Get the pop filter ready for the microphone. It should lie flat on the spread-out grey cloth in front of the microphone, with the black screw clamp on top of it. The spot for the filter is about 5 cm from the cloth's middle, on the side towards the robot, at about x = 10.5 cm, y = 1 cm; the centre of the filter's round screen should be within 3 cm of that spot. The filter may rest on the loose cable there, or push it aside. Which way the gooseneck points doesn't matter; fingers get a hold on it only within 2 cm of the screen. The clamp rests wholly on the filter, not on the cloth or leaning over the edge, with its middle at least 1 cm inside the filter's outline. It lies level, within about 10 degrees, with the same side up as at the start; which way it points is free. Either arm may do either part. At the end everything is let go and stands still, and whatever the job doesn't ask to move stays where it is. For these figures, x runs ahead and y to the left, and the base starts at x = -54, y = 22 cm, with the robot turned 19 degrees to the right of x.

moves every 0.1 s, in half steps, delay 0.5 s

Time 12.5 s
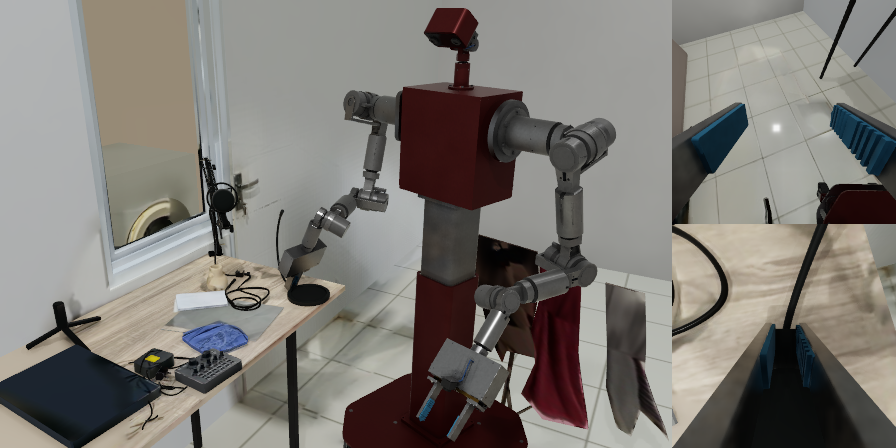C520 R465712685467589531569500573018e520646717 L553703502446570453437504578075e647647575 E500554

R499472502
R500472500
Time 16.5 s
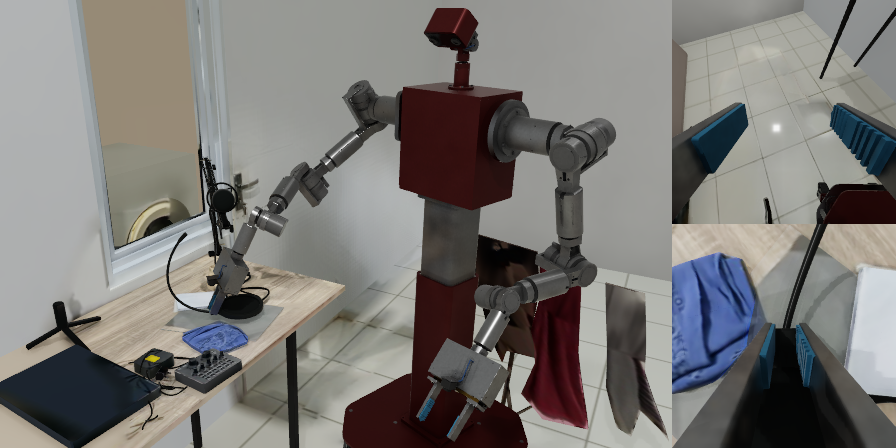C520 R412707632458589483461499592018e476622699 L553703502446570453437504578075e647647575 E500554

R501500498500500500510
hold
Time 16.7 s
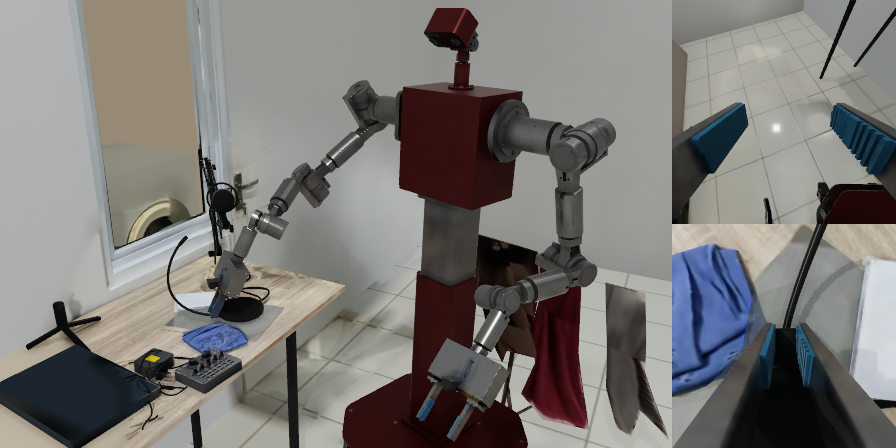C520 R412709632458589483461499592018e477622698 L553703502446570453437504578075e647647575 E500554

hold
hold
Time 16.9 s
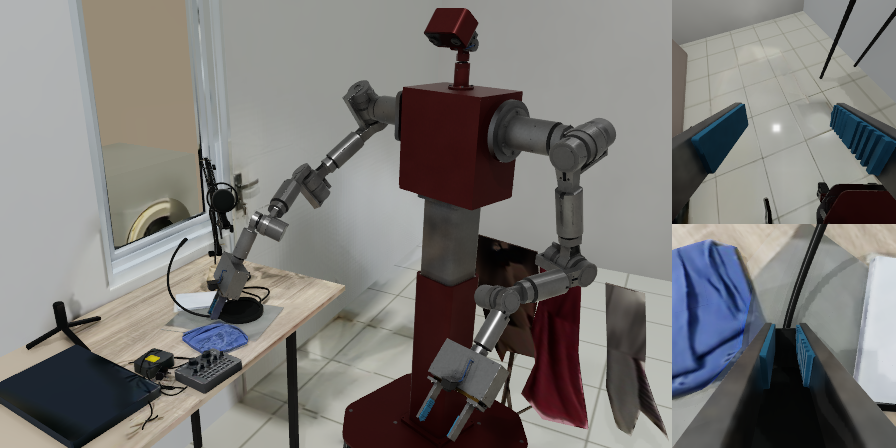C520 R412710632458589483461499592023e477622697 L553703502446570453437504578075e647647575 E500554

R502488501
R500476500
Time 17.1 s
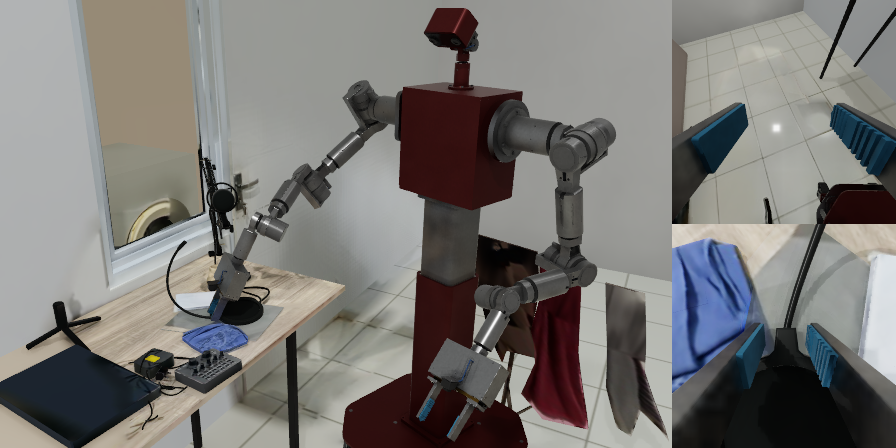C520 R412710632458589483461499592038e478622697 L553703502446570453437504578075e647647575 E500554

R499472502
R499476502
R502476504
R505474504
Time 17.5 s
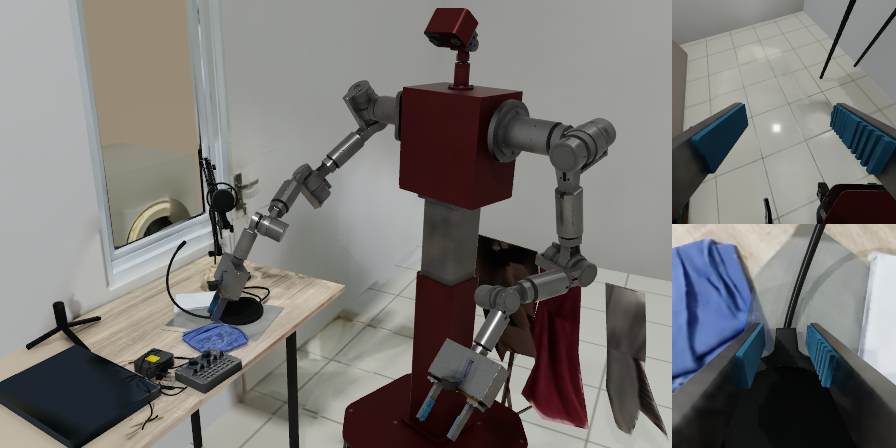C520 R413710632458589483461499592038e477622697 L553703502446570453437504578075e647647575 E500554

R507474504
R507474504
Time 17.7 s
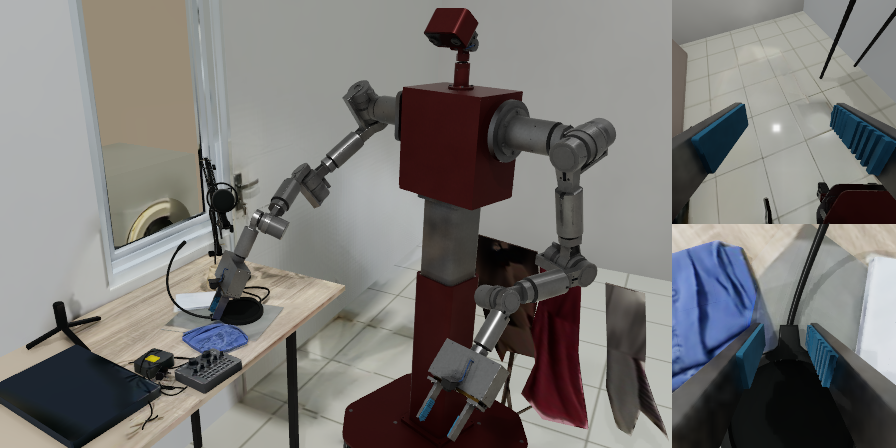C520 R413708632458589483460499592038e477622699 L553703502446570453437504578075e647647575 E500554

R506474505
R505472504
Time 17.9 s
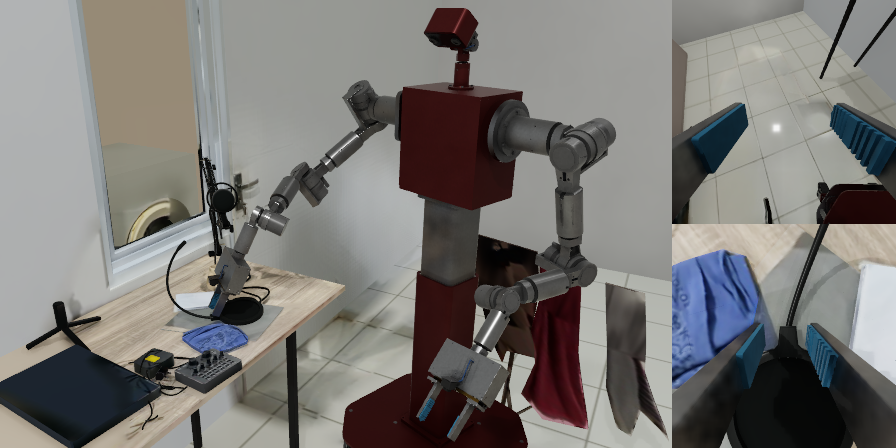C520 R414704632458589483460499592038e475621700 L553703502446570453437504578075e647647575 E500554

R505476504
R503488503
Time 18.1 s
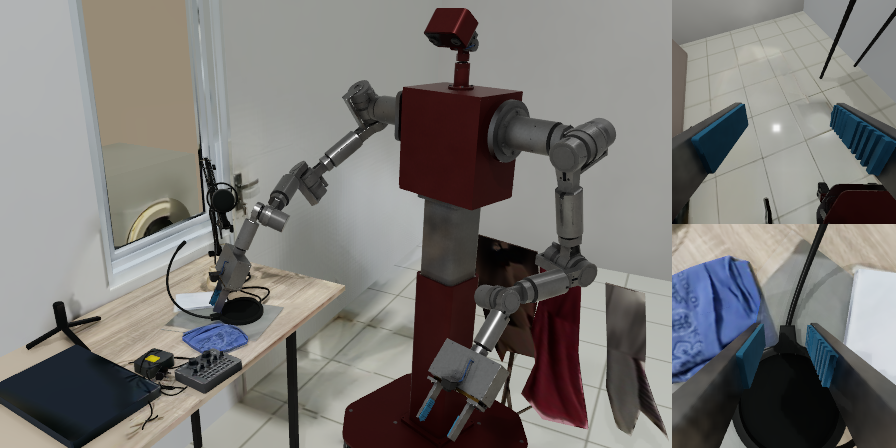C520 R414702632458589483460499592038e475621702 L553703502446570453437504578075e647647575 E500554

hold
hold
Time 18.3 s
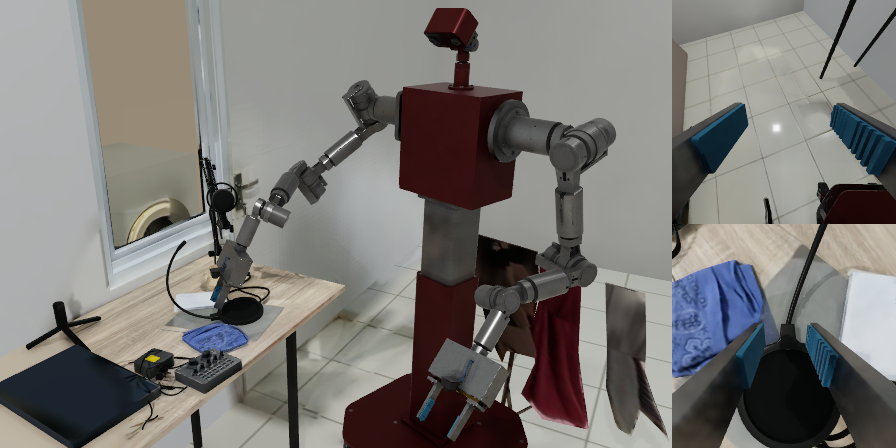C520 R415699633458589483460499592038e474621703 L553703502446570453437504578075e647647575 E500554

hold
R503510515500504497500e502504510
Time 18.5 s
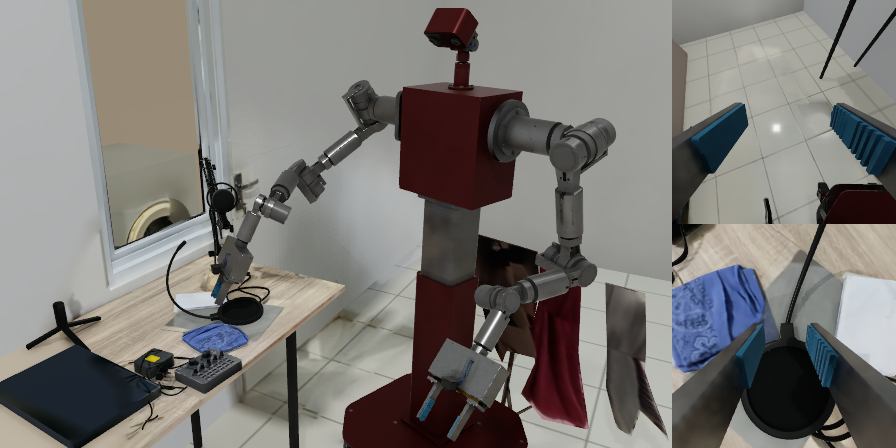C520 R416696633458589483460499592038e473620705 L553703502446570453437504578075e647647575 E500554

R514532558499514492500e507518542
R523552616499526489500e516534587
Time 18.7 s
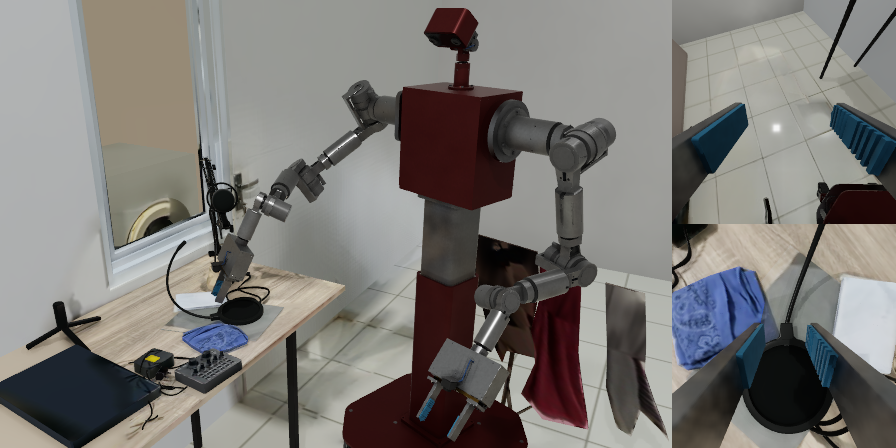C520 R416696633458589483460499592038e473620705 L553703502446570453437504578075e647647575 E500554

R529558668500536487500e528538622
R526546702502542488500e538530644
R521522718504544495500e546512654
